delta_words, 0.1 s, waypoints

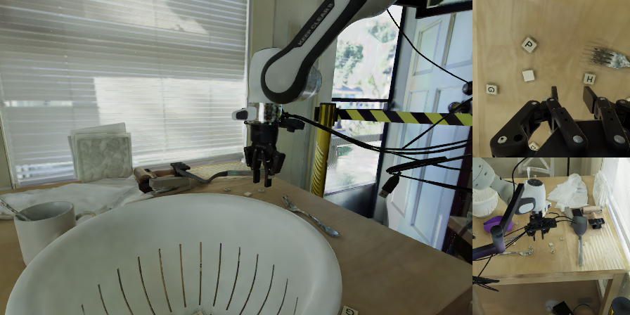R 76 228 679, -1 100 0, 63 1 -77, 42. Camera 293, 0 23 97, 100 -1 0

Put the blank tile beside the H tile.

R left 30 down 21 away 49 ccw 9 tipright 1 close 1
